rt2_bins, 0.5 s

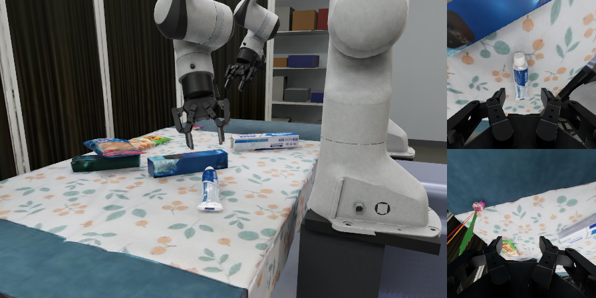R 497 -375 190, 21 50 -84, -95 31 -6, 63. L 320 213 107, -32 34 -88, -90 -41 17, 60. Camera -31 873 282, 41 -88 -25, -91 -42 -1

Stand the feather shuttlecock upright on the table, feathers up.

0 161 105 104 154 122 116 66 128 127 124 129 129 129 75
